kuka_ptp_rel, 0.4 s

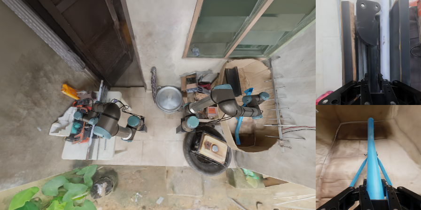R joints 7 -67 96 -118 -102 -83, 148 -889 124, -21 -1 -98, 0 100 -1, 38. L joints 162 -83 125 -132 -90 72, 9 759 74, 0 0 -100, 0 100 0, 28. Camera -204 33 1351, 32 2 -95, 3 -100 -1

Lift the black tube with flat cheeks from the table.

R: PTP_REL {A1 1.23, A2 2.53, A3 0.74, A4 -3.01, A5 0.03, A6 1.26}
R: GRIP(0.4)
L: PTP_REL {A1 -0.01, A2 0.08, A3 0.12, A4 -0.21, A5 0.00, A6 -0.01}
L: GRIP(28.2)
